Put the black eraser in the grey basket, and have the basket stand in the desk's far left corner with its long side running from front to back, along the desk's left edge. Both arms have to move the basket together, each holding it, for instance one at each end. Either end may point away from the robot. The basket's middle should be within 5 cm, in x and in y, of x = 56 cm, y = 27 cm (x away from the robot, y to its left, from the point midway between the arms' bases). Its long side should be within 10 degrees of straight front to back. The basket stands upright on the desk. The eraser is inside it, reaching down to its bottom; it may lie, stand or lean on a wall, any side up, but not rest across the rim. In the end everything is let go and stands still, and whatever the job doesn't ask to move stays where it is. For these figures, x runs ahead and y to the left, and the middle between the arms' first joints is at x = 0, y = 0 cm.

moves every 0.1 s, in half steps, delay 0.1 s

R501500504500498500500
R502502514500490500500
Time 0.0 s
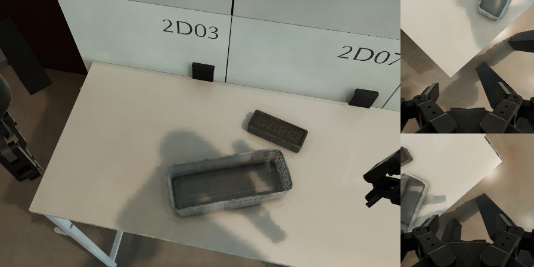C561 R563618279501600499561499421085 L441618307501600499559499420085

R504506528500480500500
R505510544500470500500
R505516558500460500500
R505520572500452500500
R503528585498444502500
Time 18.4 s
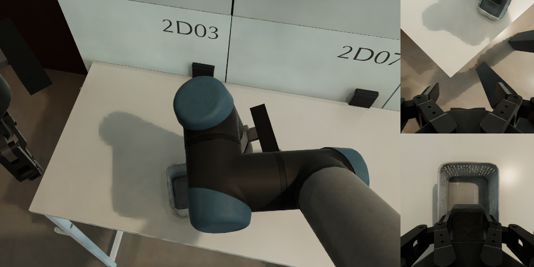C561 R524675322529595506519500402044 L441618307501600499559499420085

R500506498
R500504498
hold
hold
hold
R500502500500502500514
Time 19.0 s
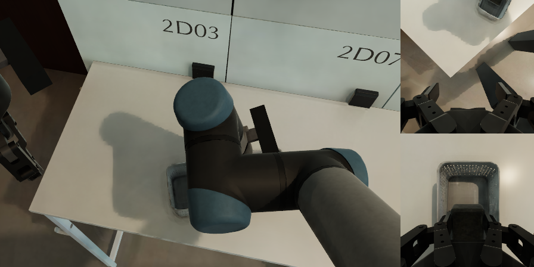C561 R524676322529595506519500402044 L441618307501600499559499420085

R500502500500502500506
R500502500500502500506
hold
hold
hold
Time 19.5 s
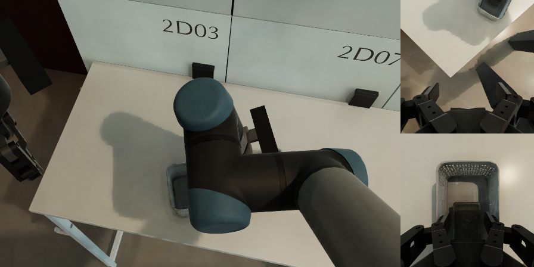C561 R524676322529595505518500402050 L441618307501600499559499420085

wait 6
R500486500
R500476500
R500466500
R500464502
R500468502
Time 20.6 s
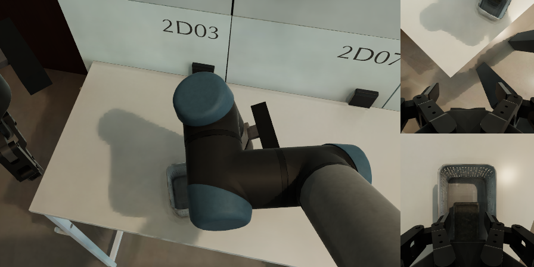C561 R524673321529595505518500402050 L441618307501600499559499420085

R500480502
R500490500
R500494500
R500494500
R500496502
R500496502
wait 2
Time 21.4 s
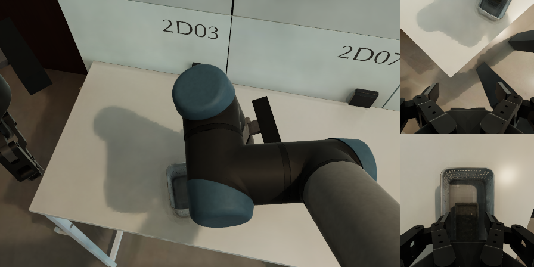C561 R524670322529595505518500402050 L441618307501600499559499420085

hold
R511500494499500504500
R537504480497500519500
R565508463495500535500
R578508453499498545500
R568506457505498544500
R546502468507498531500
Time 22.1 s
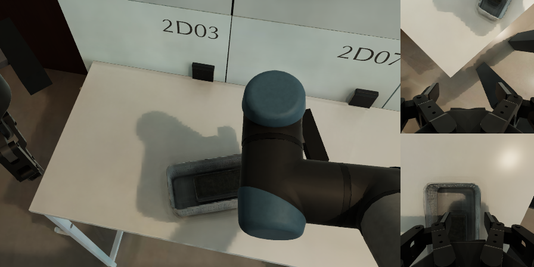C561 R536671315505600504518503402050 L441618307501600499559499420085

R520500485504500515500
R503500495
hold
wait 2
L512508510500502500500
L546532533498510500500
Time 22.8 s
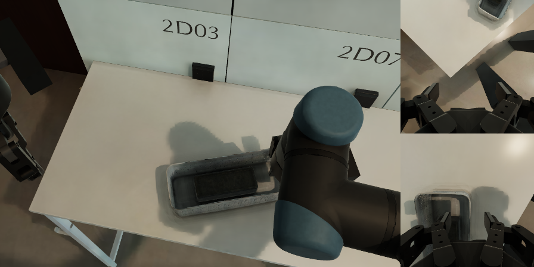C561 R539670313499600506518506402050 L442618307501600499559499420085

L591568565498522500500
L635608586496534499500
L662642588496540499500
L672666576496542499500
L667678555496542499500
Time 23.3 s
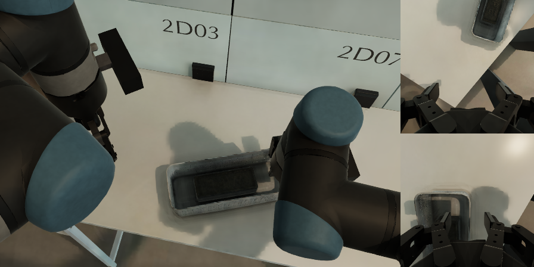C561 R539671313499600506518506402050 L470643324501600496538496408085

L645672532496538499500
L611644513496532499500
L569596503498520500500
L532544499500510500500
L510512498
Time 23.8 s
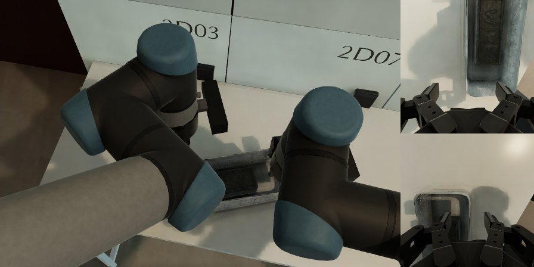C561 R539671313499600506518506402050 L493671328500600494518494402085

hold
hold
hold
R500506500500500500482 L500508500500500500460
R498512500500500500482 L498514500500500500460
R498516500500500500482 L498518500500500500460
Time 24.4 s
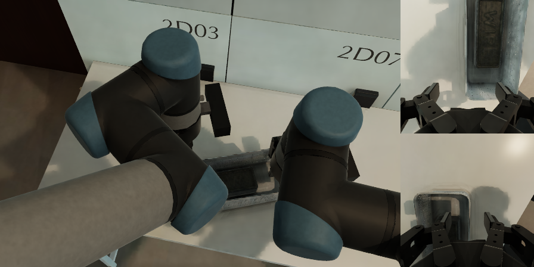C561 R539672313499600506518506402035 L493672328501600494518494402069

R496514501 L498514500500500500463
R498512500 L496514501500500500478
R498510500 L496512501500502500487
R500510500 L496512501
R500510500 L498510500
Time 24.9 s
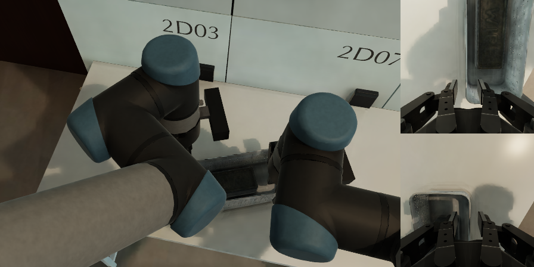C561 R538674313499600506518506402032 L493674328501600494517494402032

R500510500 L498510500
R500508500 L498510500
R500506500 L498510500
R500506500 L498510500
R500506500 L498508500
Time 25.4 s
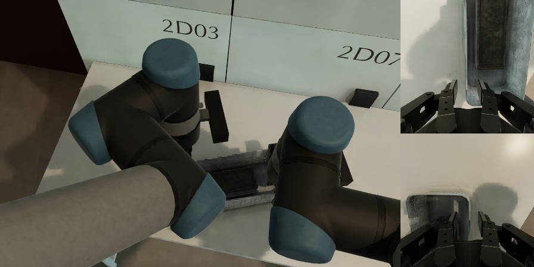C561 R538676313499600506518506402032 L493676328501600494517494402032

R500506500 L498508500
R500506502 L498508500
R500506502 L498508500
R498506500 L498508500
R500504500 L498508498
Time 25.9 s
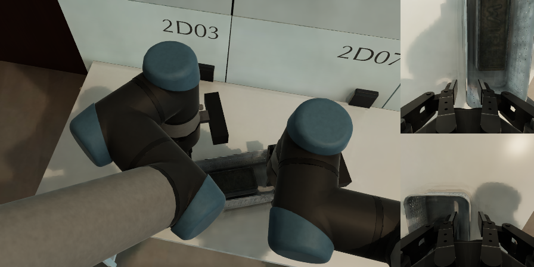C561 R538677313499600506518506402032 L493677328501600494517494402032

R500504500 L498508498
R500504502 L498508500
R500506500 L500508500
R500504500 L500506500
hold
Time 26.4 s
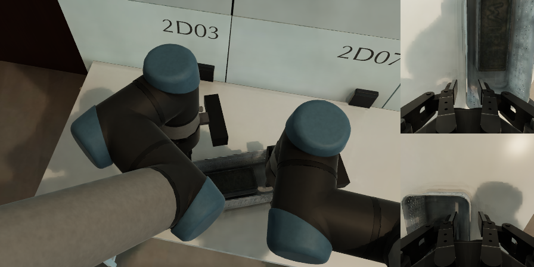C561 R538679313499600506518506402032 L493678328501600494517494402032

hold
hold
hold
R502500502500502500468 L500502500500498500468
R502500502500502500468 L500500500500498500468
R500500502500502500469 L498500500500500500469
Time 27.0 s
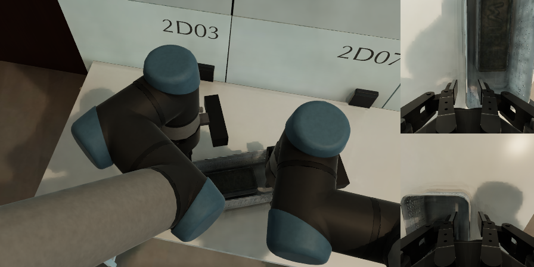C561 R538679313499600506517506402017 L493679328501600494517494402016

R500498502500500500484 L498500500500500500484
hold
hold
hold
hold
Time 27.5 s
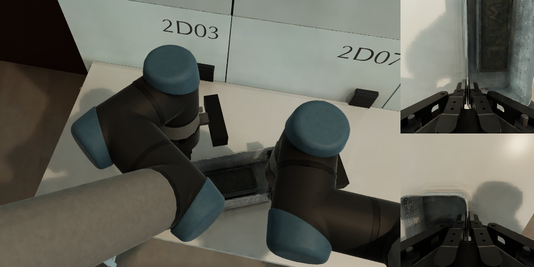C561 R538679313499600506517506402003 L493679328501600494517494402004

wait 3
R502488502 L500488498
R502476502 L500476498
R502470502 L500470498
R502480500 L500480500
R502490500 L500492500
hold
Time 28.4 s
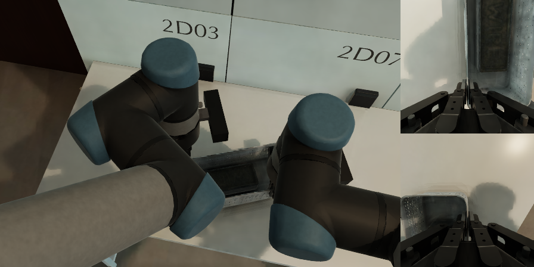C561 R538675313498600506517506402003 L493675328501600495517495402004

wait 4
R491500509500496498497 L490498500498496500497
R485500519500492500497 L478500501498492500497
R478500526500488500497 L470500503500488500497
R477502524500486500497 L470500503500488500497
R475502524500486498496 L470500503500486500497
R475502524500486500496 L470500503500486500497
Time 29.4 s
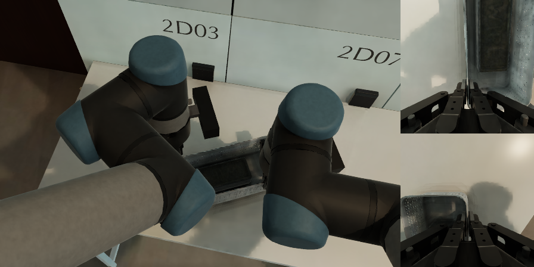C561 R534674317498600506524506403004 L488675329502600494524494403004

R477502524500488500497 L472500502500488500497
R477502524500488500497 L474500502500488500497
R477502524498488500497 L474500504500488500497
R475504524498488500497 L472500502500486500497
R475504524500488500497 L472500502500488500497
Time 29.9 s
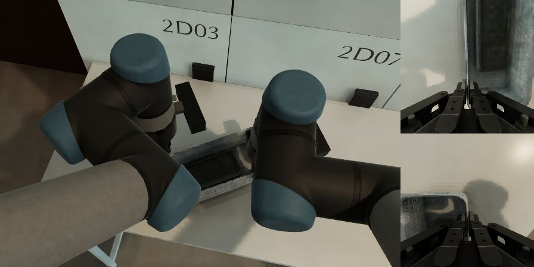C561 R529674323497600506534506406003 L482675329502600494534494406004

R475504524500488500497 L472500502500488500497
R475502524500488500497 L474500504500488500497
R476502526500488498497 L472500504500486500497
R484502517500492498497 L482500503500492500497
R484504517500490500497 L482500501500492500497
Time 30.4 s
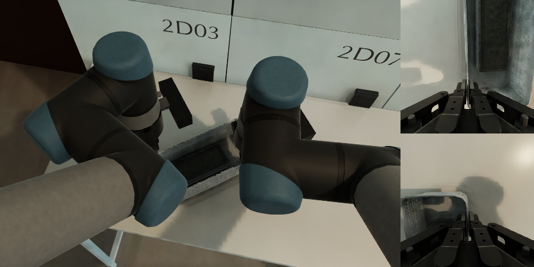C561 R524674328498600506543506410004 L476675330502600494543494410004

R482504517500490500497 L482502501500492500497
R475504524500488500497 L474502502500488500497
R475502524500488498497 L474500504502488500497
R475502524498488500497 L474500504502486500497
R475502524500488500497 L476500502500486500497
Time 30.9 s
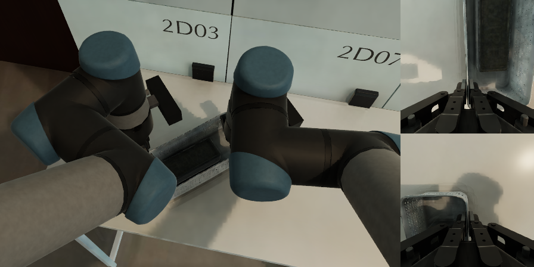C561 R519674332497600506550506414004 L472675331503600495550494413004

R475504524500488500497 L476500504500488500497
R480504517500490500497 L482500501500492500497
R480504517498490500497 L480500501500492500497
R478504518498490500497 L480500501500490500497
R473504524500488498497 L476500504500488500497
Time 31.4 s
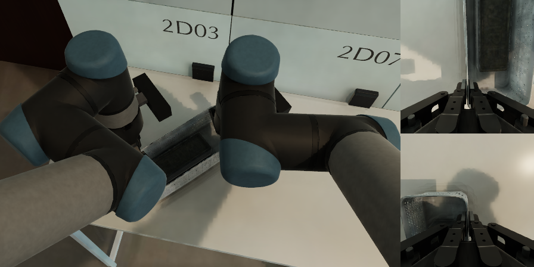C561 R515674337496600505557506418003 L468675331503600495556494418004

R473504522500488498497 L476500504500488500497
R475504522500488500497 L476500504500488500497
R475504522500488500497 L478500501500488500497
R473504522500488500497 L478500501500488500497
R479504520500492500497 L480502501500490500497
